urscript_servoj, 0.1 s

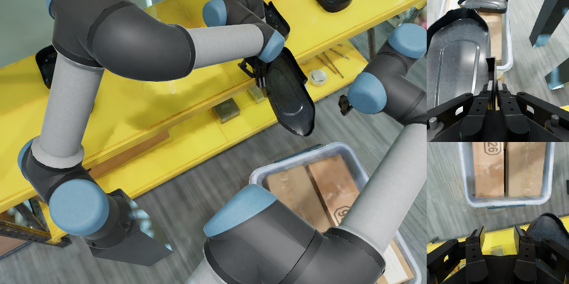R joints -160 -34 40 -95 -90 122, 749 158 186, 0 0 -100, -98 22 0, 42. L joints -166 -52 86 -108 -123 120, 605 396 114, -10 -59 -80, -98 19 -2, 5. Camera 186 -28 1004, 19 33 -92, 87 -50 0
servoj([-2.7983, -0.5985, 0.6924, -1.6646, -1.5701, 2.1289]) # right
rq_move(128) # right
servoj([-2.8990, -0.9016, 1.5092, -1.8868, -2.1545, 2.0950]) # left
rq_move(240) # left

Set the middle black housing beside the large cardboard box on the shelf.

rq_move(129) # right
servoj([-2.7073, -0.8659, 1.4310, -1.7630, -2.0815, 2.2534]) # left
rq_move(255) # left
